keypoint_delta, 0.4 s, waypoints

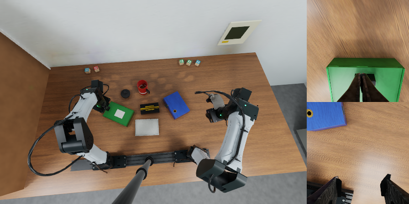R 314 681 179, -6 98 20, 96 0 29, 57. L -332 824 263, -13 99 2, 41 3 91, 5. Camera 896, -1 94 34, 100 1 0

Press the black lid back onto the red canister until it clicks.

R501500501503499500494500498 L517481526519496530493500526
